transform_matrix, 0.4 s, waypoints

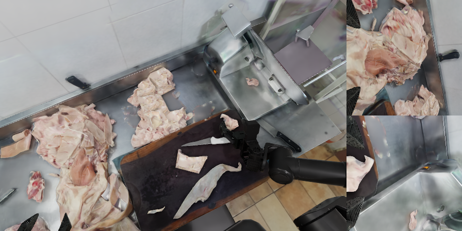R 414 -362 79, 79 -28 -54, -34 -94 0, 81. L 376 424 179, 75 -35 -57, -42 -91 2, 95. Camera 227 33 964, 34 -16 -93, -43 -90 0
right matrix: 0.509 -0.337 0.792 0.414 -0.183 -0.942 -0.282 -0.362 0.841 -0.002 -0.541 0.079; gripper: 0.081
left matrix: 0.521 -0.416 0.745 0.376 -0.223 -0.909 -0.351 0.424 0.824 0.017 -0.567 0.179; gripper: 0.095

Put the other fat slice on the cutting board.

right matrix: 0.424 -0.440 0.791 0.499 -0.178 -0.897 -0.404 -0.464 0.888 0.030 -0.459 0.083
